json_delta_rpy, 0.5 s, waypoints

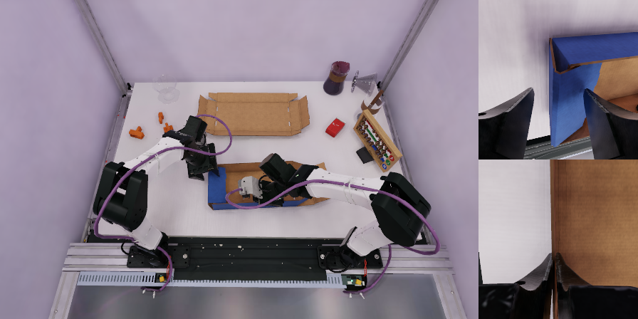R 167 -37 49, 0 56 -83, 100 5 3, 3. L 271 151 60, 22 -27 -94, 11 -95 30, 56. Camera -179 25 966, 49 2 -87, 1 -100 -2

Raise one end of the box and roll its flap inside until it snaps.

{"right": {"position": {"x": 5.0, "y": 2.9, "z": 0.9}, "rotation": {"roll": 0.6, "pitch": 0.0, "yaw": -1.5}, "grip": 0.00}, "left": {"position": {"x": -2.7, "y": -27.3, "z": 3.6}, "rotation": {"roll": 3.7, "pitch": -14.5, "yaw": -0.5}, "grip": 0.47}}
